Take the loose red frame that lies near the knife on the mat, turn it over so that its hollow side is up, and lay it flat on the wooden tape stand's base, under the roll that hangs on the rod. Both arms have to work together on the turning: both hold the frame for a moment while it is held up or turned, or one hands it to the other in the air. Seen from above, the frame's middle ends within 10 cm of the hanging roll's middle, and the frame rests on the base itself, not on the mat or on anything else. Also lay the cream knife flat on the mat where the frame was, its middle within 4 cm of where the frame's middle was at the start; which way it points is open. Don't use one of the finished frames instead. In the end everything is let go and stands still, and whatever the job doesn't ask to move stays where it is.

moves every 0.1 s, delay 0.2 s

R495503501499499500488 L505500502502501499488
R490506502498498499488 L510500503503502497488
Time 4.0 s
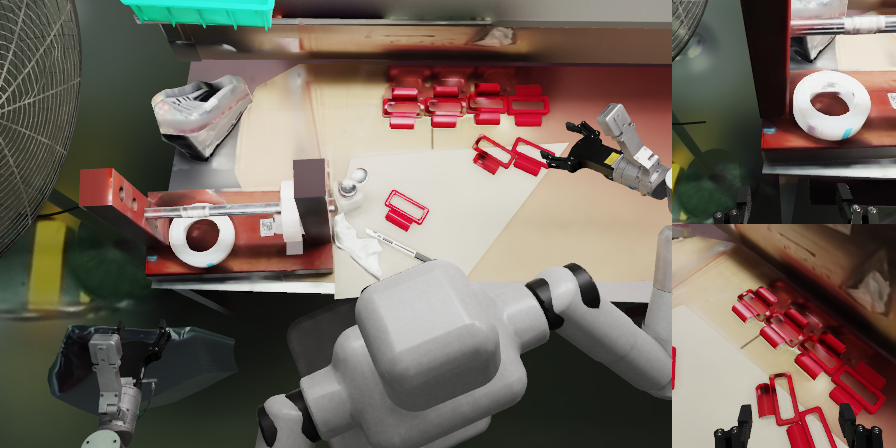C577 R599788361441559556568497573070e637781252 L404794271497557582600499504070e462761161

R486508503497497498492e511486505 L513500504504503496492e505523503
R486508503497497498500e512483506 L512499504504503497500e506528505
R486510501496496498500 L511497506505502497500
R486509502496496499500 L512498505505502497500
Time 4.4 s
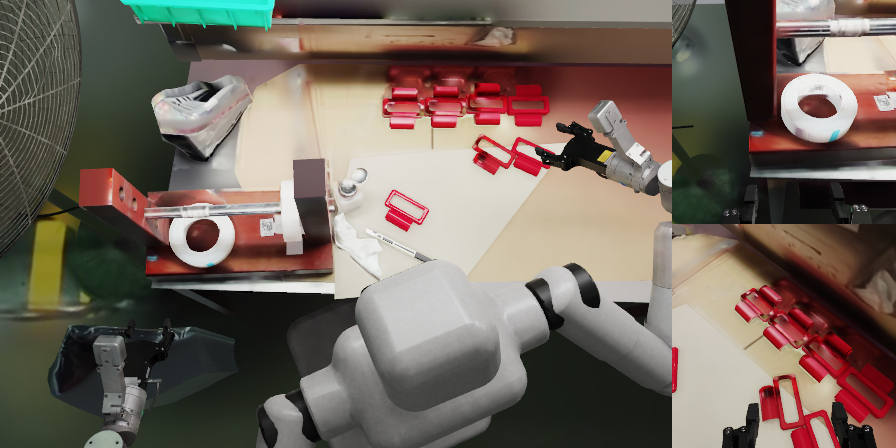C577 R595791362441561553566499575059e639779254 L408794272502553585600495501059e463764162

R486508503497497499500 L513499505504503497500
R491505502 L508499503503502498500e504515504
R490504500498498499500e507490506 L508499503503502498500e504517504
R488506500497497499500e508489508 L510498504504502497500
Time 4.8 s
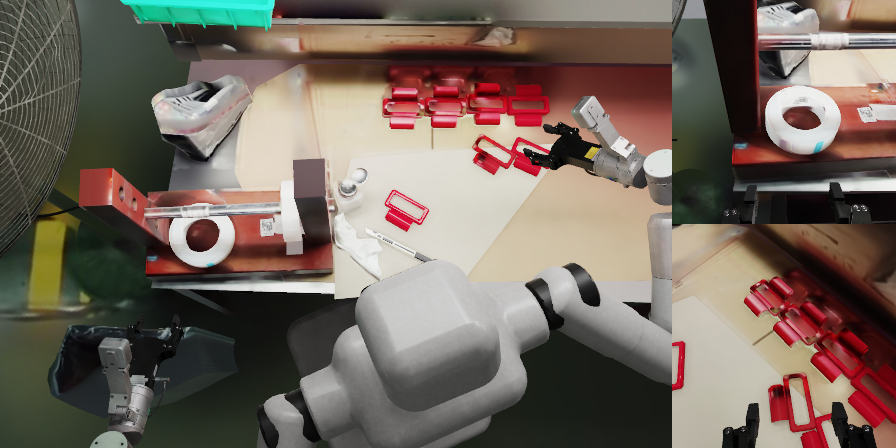C577 R591794363440564548564501577059e641776257 L413794274507549587600491497059e465769163

R486509499496496498500 L512500504504503497500
R485508500496497498500 L513500505504503497500
R485507500497497498500 L513500505504503496500
R484507500497496499500 L513499504504503496500
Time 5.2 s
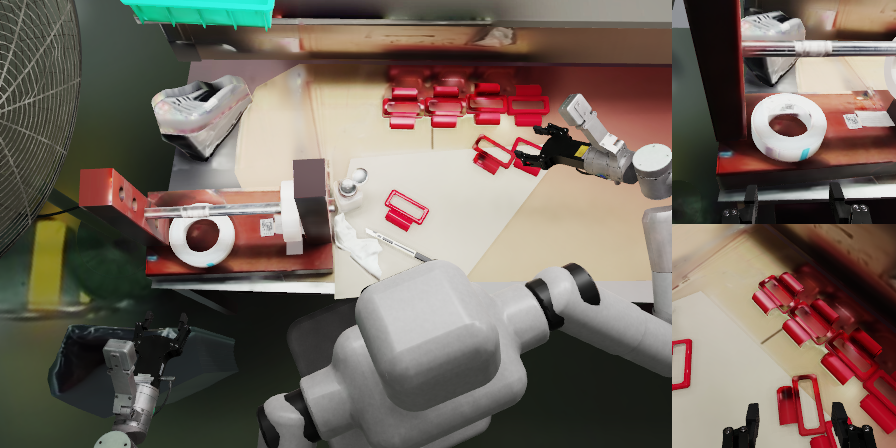C577 R586797363440567544562504579059e644773260 L416794275511544589599488493059e467773163

R485507500497496499500 L512499504505502497500
R491504500 L507499503503501498500
R491503499498498499500 L508499503503502498500
R488505499497498499500e506490509 L511499503503503497500
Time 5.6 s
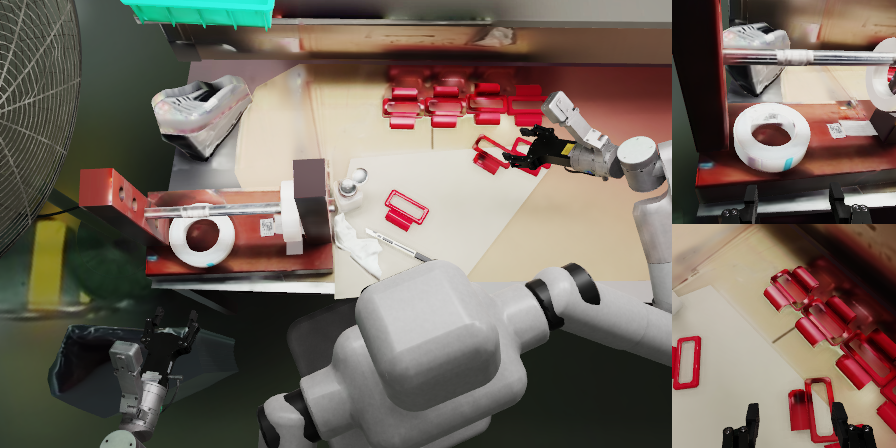C577 R581799362440570539559506581059e645772265 L421794277516539591598484490059e468774164

R484506498497497499500e507488512 L513500504504503496500
R485509497497497498500 L512500504504503497500
R485508497497497498500 L512499504504503497500
R485507497497496499500 L512499505505503497500
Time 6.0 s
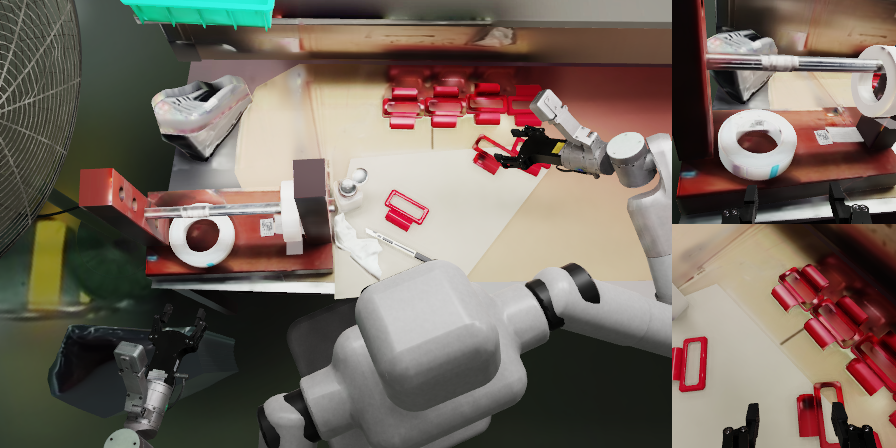C577 R577802362440572535557508582059e647770268 L425794278521534592597481485059e469775164

R485506498497496499500 L513499505505503496500e502496498
R491504499498498499500 L508499503503501497500e500493497
R491503499498498499500e505489510 L508502501501501498500
R488505497498498499500e505486512 L511500503503502497500
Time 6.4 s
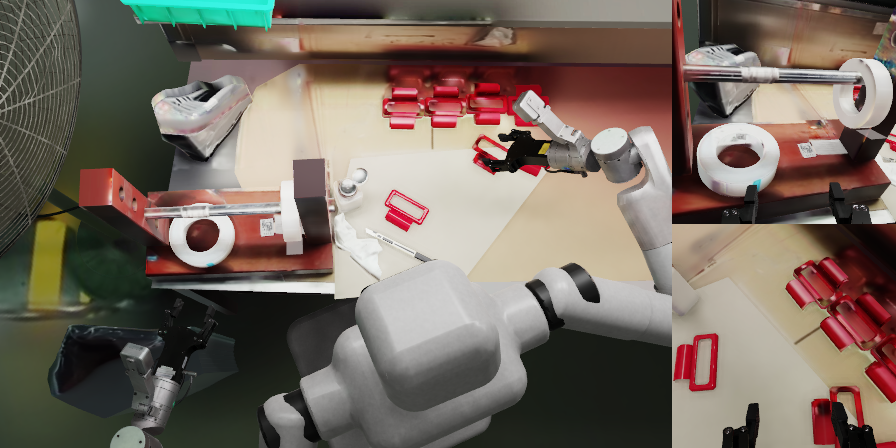C577 R571804361440574530554511583059e648768274 L429793280525528593596478481059e470776164

R487507496497497497500 L513500504504503496500
R486508495497497498500 L513499504504503497500
R485506496497497498500 L512499504504503497500
R485506496497497499500 L513499504504503496500
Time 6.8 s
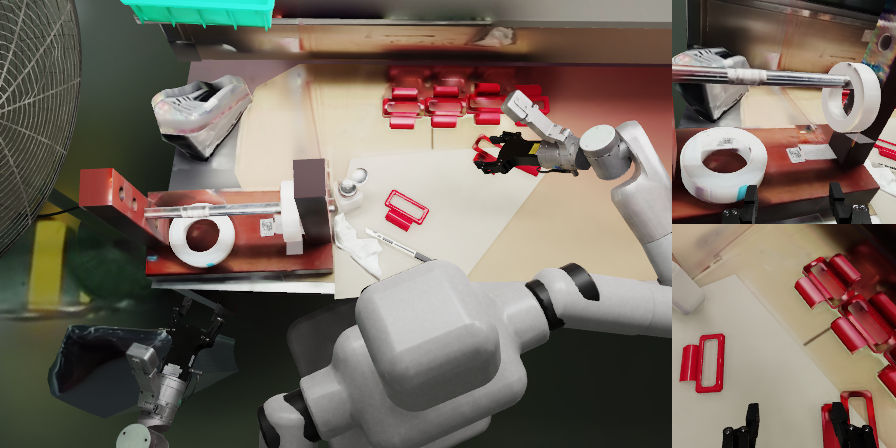C577 R568807360441576526553512584059e649765278 L433793281529523593594476477059e470776164

R485505497498496499500e503487517 L513499504504503496500e498497499
R491504498e503486512 L507499503503502498500e497494498
R492505497498498498500 L508501502502502498500
R490506496498498498500 L510501503503502497500
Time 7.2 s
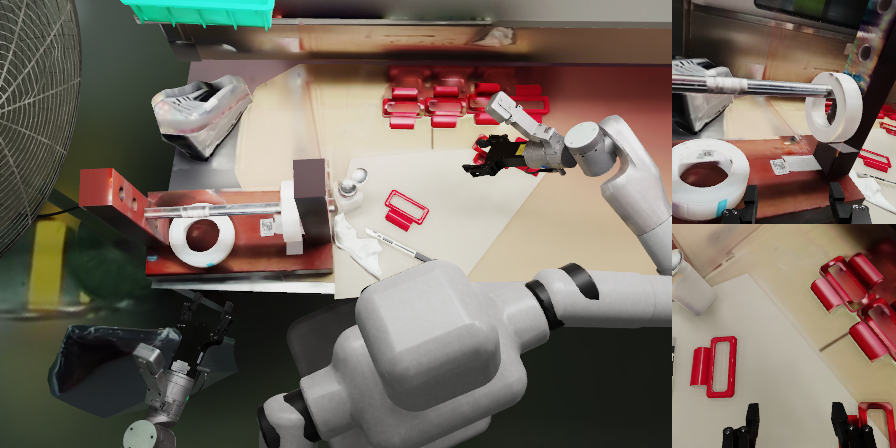C577 R562809359441578521550515585059e650762284 L438793283534516593592474471059e470776164

R487506495498497498500 L513500503504502496500
R486506495498497498500 L513499504504503496500
R485506495498498498500e501485519 L513498504504503497500e497498499
R485506495498498499500e500482519 L513498504504503497500e496496499
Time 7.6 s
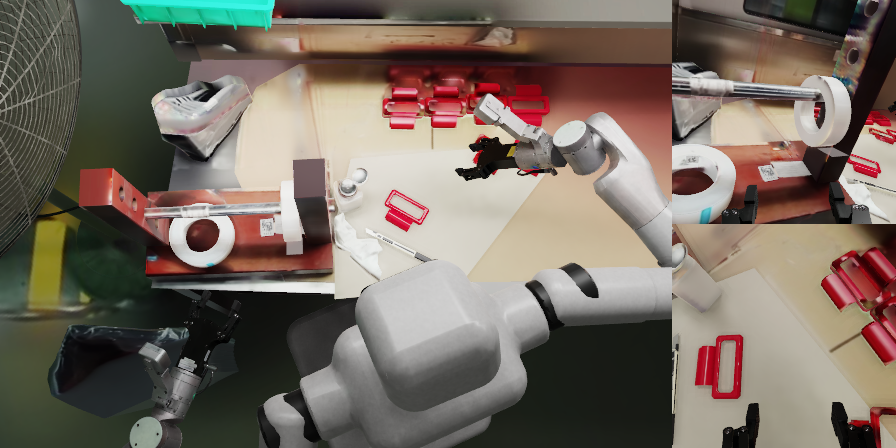C577 R558811357442579518548516586059e650759288 L442793284537511592590471468059e470776164

R487508494497497498500 L513500504503503496500
R493505496498497498500 L509500503502502497500
R492505497499498498500 L509499503503502498500
R489505496499499499500 L511498503504502498500
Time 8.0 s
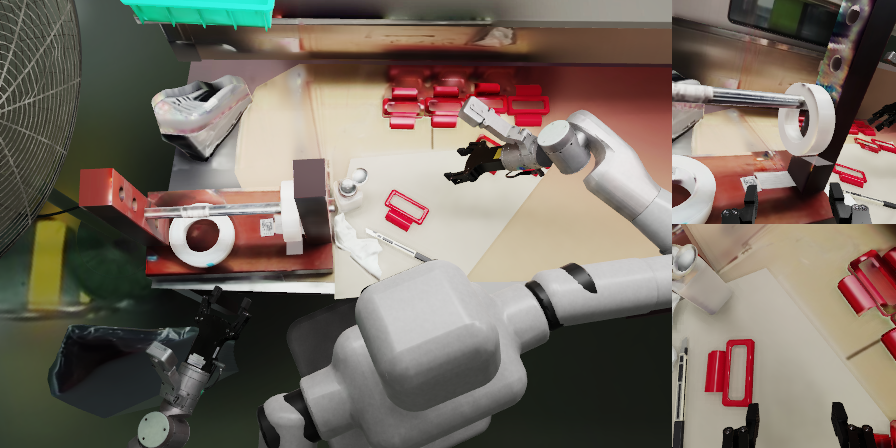C577 R554814355443581514547518587059e650754295 L446793285540506591588469463059e469776164

R486506494498498498500 L514499504504503497500e496498500
R486506494498497498500 L514499504504503496500e494496499
R486506495499497498500 L515499504503503496500
R487507495499498498500 L514500504503502496500
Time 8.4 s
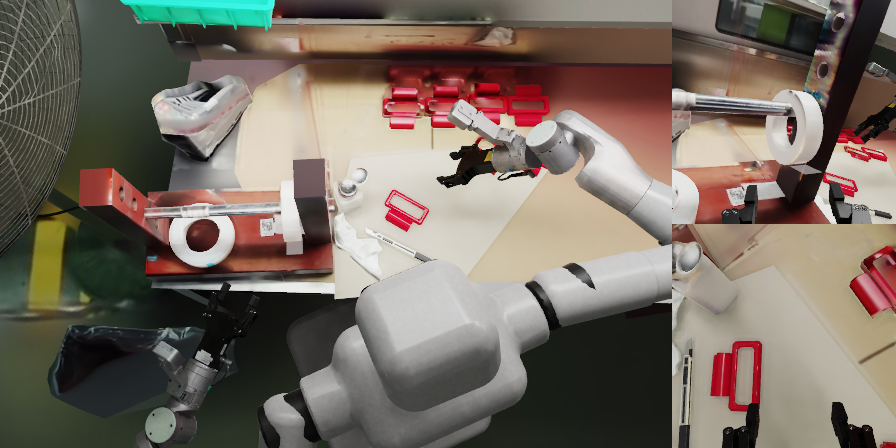C577 R549816354444582511546519587059e649751300 L451792287544499590585469458059e468777165

R487507494499498498500 L514499504504503497500
R492504495 L508499503503502498500
R492504495 L509499503502502498500e493497500
R490506495499499498500 L512498503503502497500e492496500
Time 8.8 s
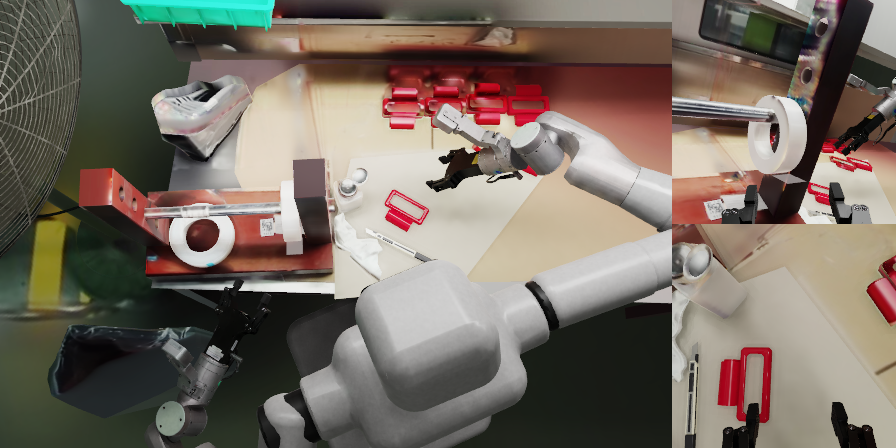C577 R545818352445583509545519587059e647747307 L456791288546493588582467454059e467777165

R488508493499498498500 L516499503503503496500
R487507493500498498500 L515498504503503497500
R488508493499498498500 L515497505504503497500
R488508492499498497500 L515497504504503497500
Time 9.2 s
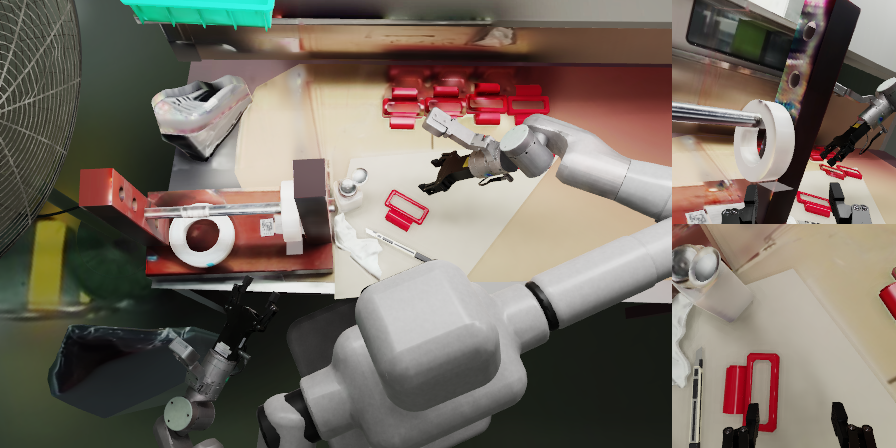C577 R540820351446584509545519587059e644742313 L461791289548487587580465450059e465777165

R488508494499498497500 L515498504504503497500e492502502
R491506494 L510498503503502498500e491499501
R493506496501499498500 L511499503502502497500
R492507496502501498500 L512498503503502497500
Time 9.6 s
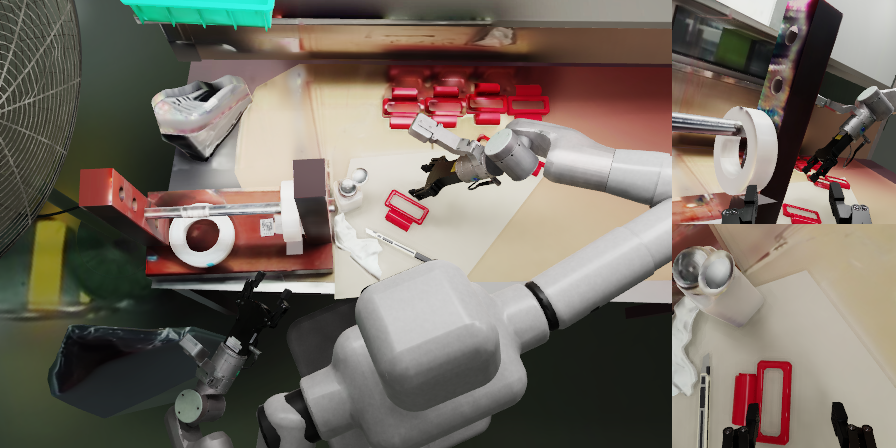C577 R536822349448585507543519588059e639738320 L466790291551481584577465446059e464779166

R489508493502500498500 L514497504503502497500
R489508492501499498500 L514497504503502497500
R489508493501499498500 L515496504504502497500
R489508494502500498500 L515496504504502497500e493504504
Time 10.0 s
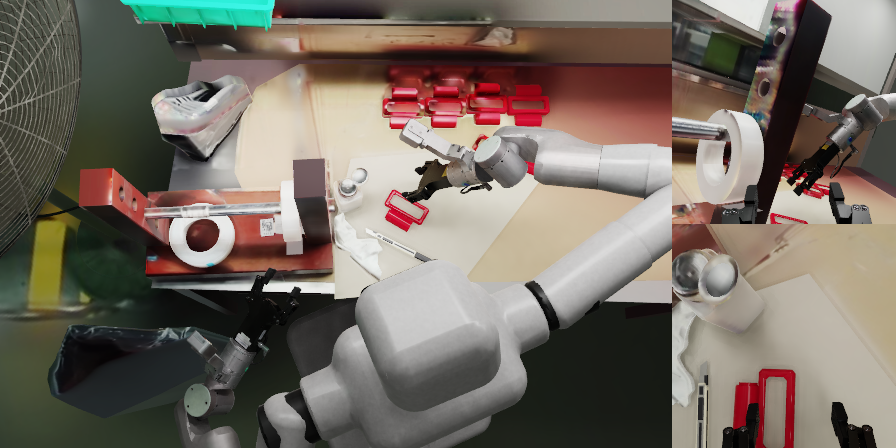C577 R532825348451586511546515588059e635735326 L472789292553475581573464442059e462781168

R489508493502500498500e486501515 L514496504503502497500e492503504
R489507492502499498500e486503514 L514497503503503497500
R492506494502500498500 L513496503503502498500
R495505495 L511497503502501498500
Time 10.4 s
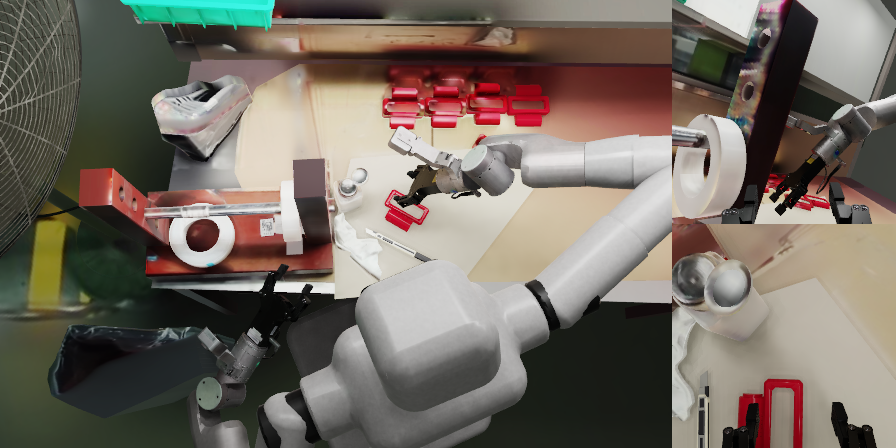C577 R528827347452587514547511588059e630734330 L477788293553470579570464439059e461783169

R495504497502500499500 L510497503502501498500
R496503498503501499500 L509496502502501499500
R496503496 L508497502502501499500
R496502496501500499500 L507497502e495502503
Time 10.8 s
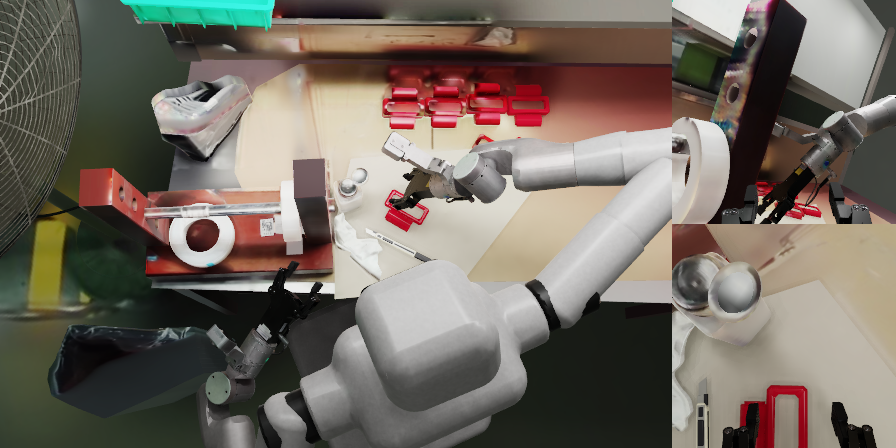C577 R527829346454587518549507587059e627734333 L481787294554467577568464436059e461785170

R497502498 L507498502502501498500e495502503
R496502498502500500500 L507498501
R497502499 L506498501
R498502497501499499500 L505498501501501500500
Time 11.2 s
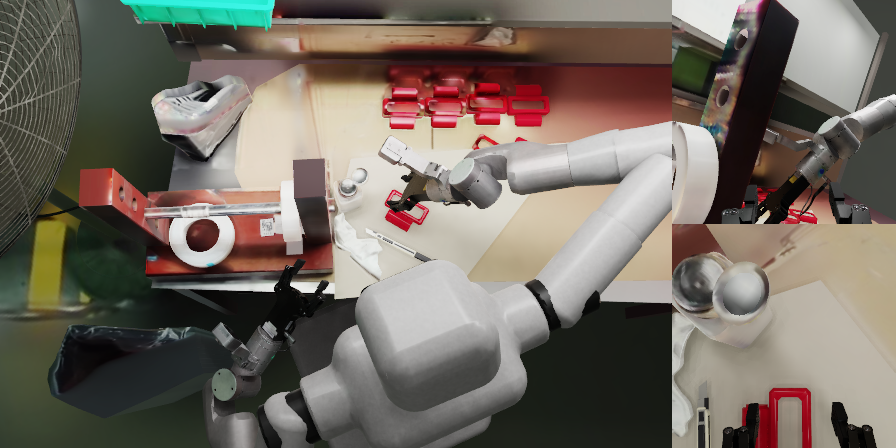C577 R526830346455587521550505587059e625734335 L484786295554464576567464435059e460786171

R498501499 L505498501
R497501498501500500500 L504499501501500499500
R497501499 L503499501
R498501498501500499500 L503499502501500499500
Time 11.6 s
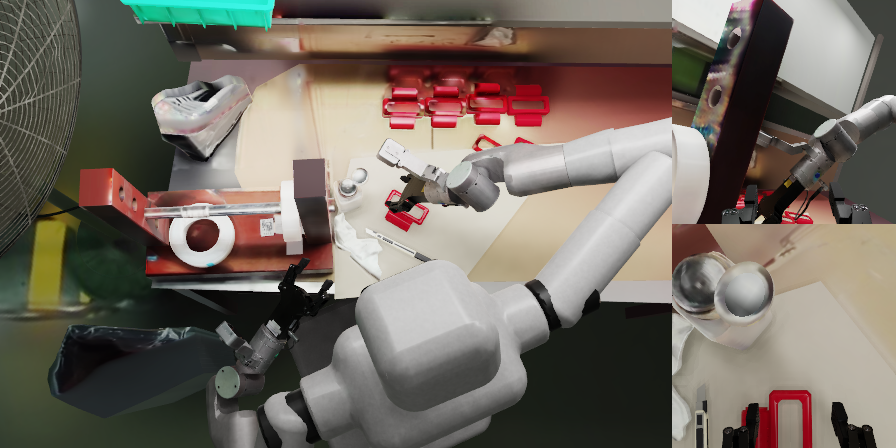C577 R525830346456587522550504587059e624734336 L486785295555463575566465434059e460786171

R498501499 L503499501
R497501498 L503499501
R498501498501500500500 L502499501501501500500
R498501499 L503499501
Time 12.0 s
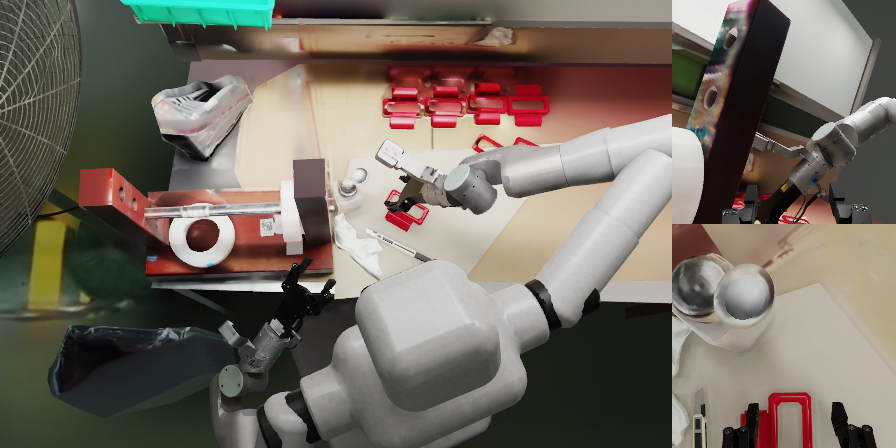C577 R525831346457587523550502586059e622735337 L487785296555462574566465433059e461787172

R498501498 L503499501
R498501499 L503500501500500499500
R498500500501500500500 L503499501
R498500500 L503499501
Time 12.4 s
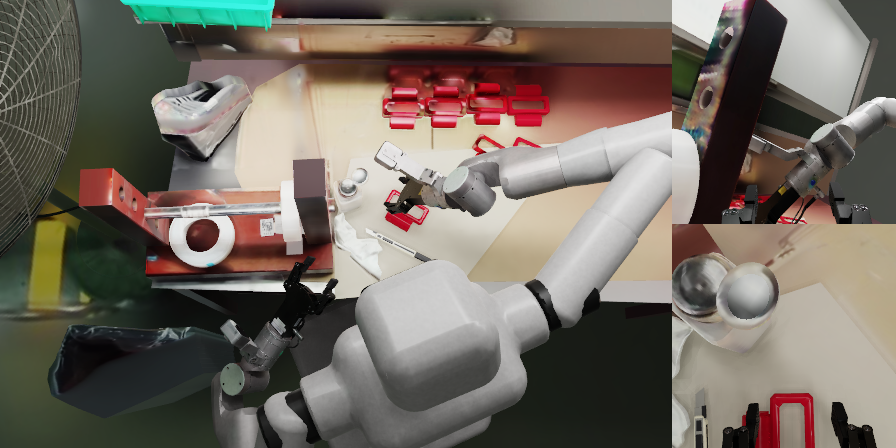C577 R524831345457587524551502586059e622735338 L488785296555461574565465433059e461788172

R498501499501500500500 L503498501501501499500
R498501498 L502499501
R498500498
hold
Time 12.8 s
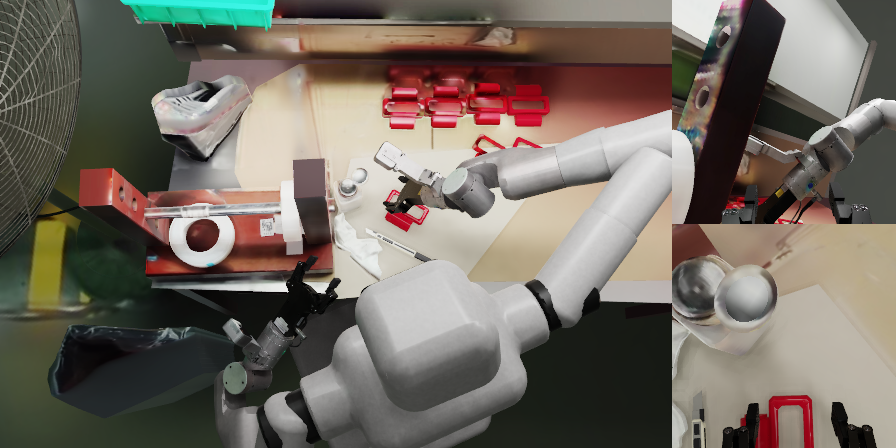C577 R524832345457587525551501586059e621735338 L489784296555460573564465432059e461789172

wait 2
R498504500
R497508500
R498510500
R498510500
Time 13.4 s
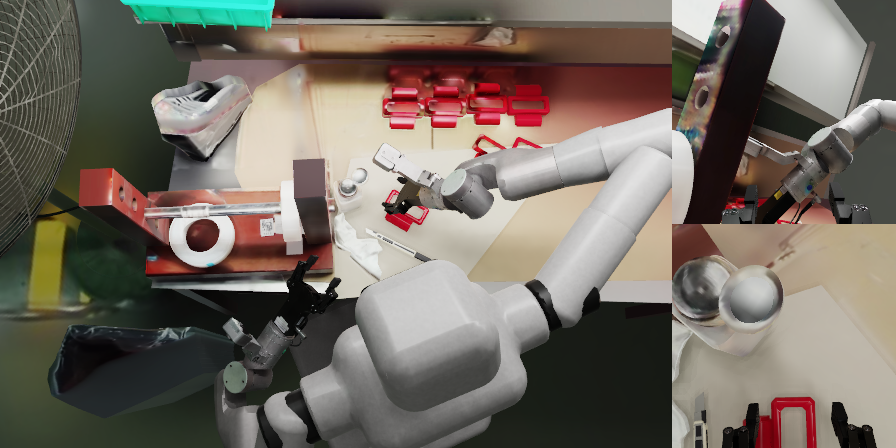C577 R523833345456586525551501586059e620735339 L489784296555460573564465432059e461789173

R499509500
R499508500
R499508500
R499507500
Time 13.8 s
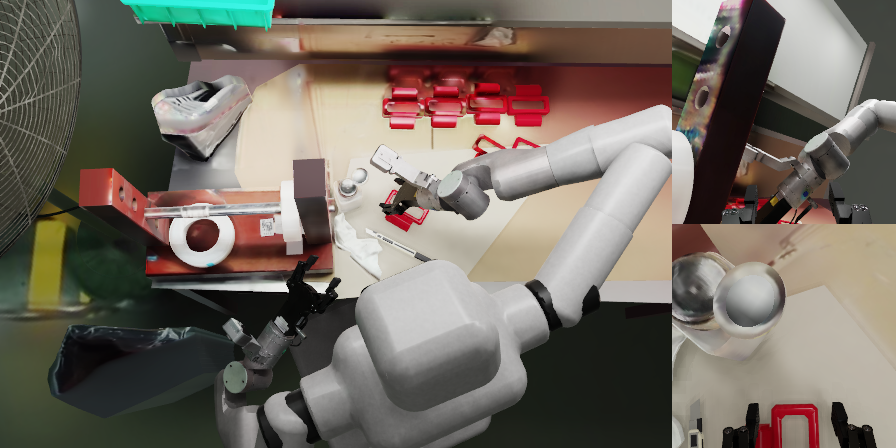C577 R522836346456586525551500586059e617737341 L489784296555460573564465432059e461789173

R500506499
R501506499
R501506500
R500505500
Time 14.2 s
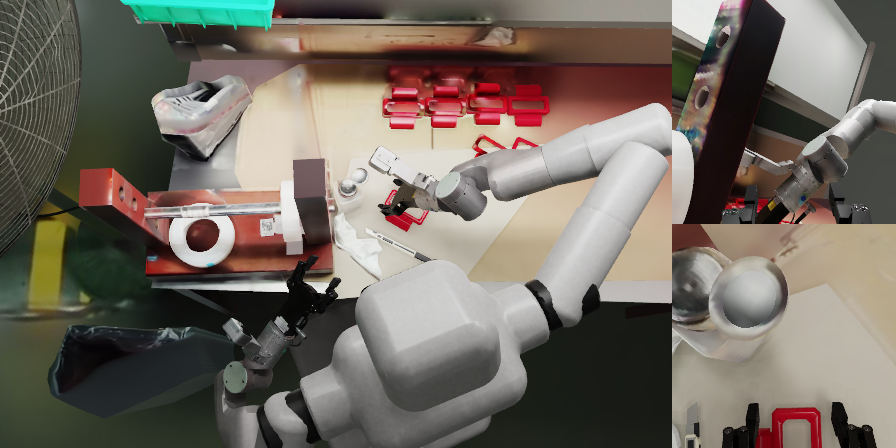C577 R522838346457586525551500586059e616737342 L489784296555460573564465432059e461789173

R500504500
R500504499
R500505499
R500505499
